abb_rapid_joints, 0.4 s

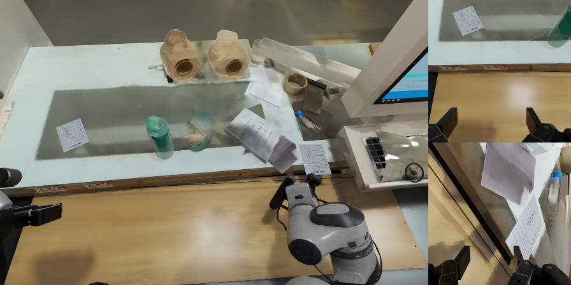R joints -64 -65 90 -167 -56 199 44, 431 -320 117, 66 -44 -61, 47 -40 79, 60. L joints 5 -63 7 -162 3 125 8, 342 410 369, 44 0 -90, -1 -100 0, 88. Camera 174 53 893, 50 -7 -86, -10 -99 3
T_ROB_R: MoveAbsJ [-64.3,-64.9,89.6,-166.6,-56.0,198.8,44.3], vmax, fine, tool0;
T_ROB_R: g_MoveTo 59.6;
T_ROB_L: MoveAbsJ [4.6,-63.0,6.9,-162.4,2.6,124.9,8.5], vmax, fine, tool0;
T_ROB_L: g_MoveTo 88.4;

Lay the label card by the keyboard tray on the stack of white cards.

T_ROB_R: MoveAbsJ [-61.2,-89.8,102.7,-168.9,-41.1,204.6,49.2], vmax, fine, tool0;
T_ROB_R: g_MoveTo 60.2;
